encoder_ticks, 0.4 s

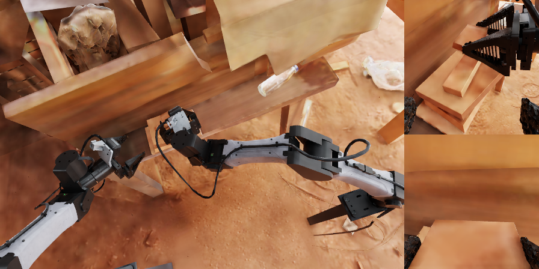R joints 62 148 115 16 45 13, 424 86 118, 95 24 -20, 25 -97 -1, 82. L joints -15 88 37 26 40 19, 352 229 146, 50 -81 -31, -86 -51 -3, 86. Camera -11 10 839, 43 0 -90, -28 -95 -13
2748,3728,3352,2235,2565,2190,82,1875,3044,2474,2340,2504,2260,86

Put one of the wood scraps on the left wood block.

2758,3788,3444,2163,2601,2202,42,1896,2920,2405,2279,2436,2193,91
